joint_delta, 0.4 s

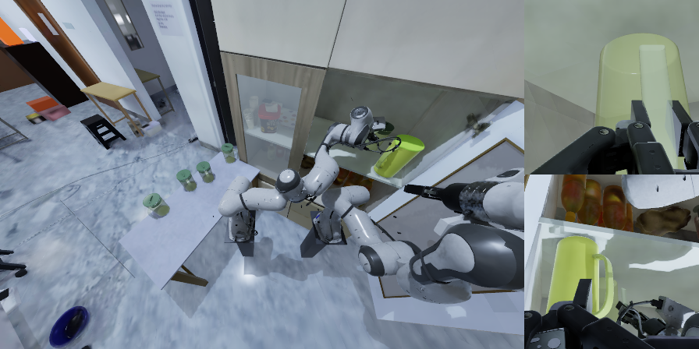R joints 9 -92 5 -92 -18 39 7, -164 -380 661, 62 -16 -76, 26 97 0, 89. L joints 70 -69 -79 -63 -91 115 18, 335 -501 489, 34 -63 -70, 87 49 0, 21. Camera -454 136 1104, 63 2 -78, 2 -100 -1

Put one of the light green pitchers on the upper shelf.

L502477491493501521483479
